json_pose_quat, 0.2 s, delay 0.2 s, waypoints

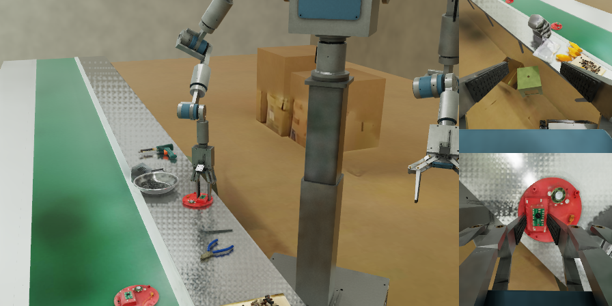R 111 -455 23, 0 0 -100, 12 -99 0, 38. L 561 406 353, 73 3 -69, 2 -100 -3, 92. Base. Camera 1733 378 875, -86 -38 -34, -41 91 0
{"right": {"position": [0.111, -0.455, 0.023], "rotation": [0.000, -0.998, -0.059, -0.001], "gripper": 0.038}, "left": {"position": [0.561, 0.406, 0.353], "rotation": [0.015, -0.919, -0.003, -0.395], "gripper": 0.092}, "base": [0.000, 0.000, 0.000]}

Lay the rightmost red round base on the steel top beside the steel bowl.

{"right": {"position": [0.111, -0.455, 0.021], "rotation": [0.003, -0.998, -0.062, 0.001], "gripper": 0.025}, "left": {"position": [0.561, 0.405, 0.354], "rotation": [0.013, -0.918, -0.003, -0.396]}, "base": [0.000, 0.000, -0.001]}
